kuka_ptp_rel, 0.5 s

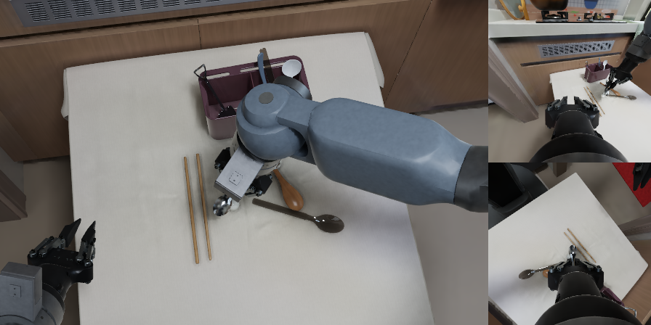R joints -9 74 -54 69 -27 -2 -60, 448 33 84, 2 19 -98, 64 75 16, 10. L joints 17 -16 75 -111 -70 -14 -29, 397 264 176, 73 -23 -65, -30 -95 0, 22. Camera 106 60 1154, 34 -5 -94, -14 -99 0

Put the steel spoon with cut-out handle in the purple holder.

R: PTP_REL {A1 -7.97, A2 -7.27, A3 14.35, A4 2.78, A5 12.72, A6 -2.84, A7 13.46}
R: GRIP(0.0)
L: GRIP(21.6)
